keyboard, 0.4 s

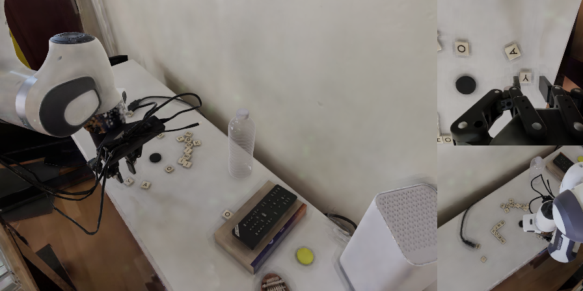R -244 537 451, -1 100 0, -66 0 -75, 34. Camera 575, -2 70 71, 100 3 0

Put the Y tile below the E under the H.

> a1 f9 s1 x1
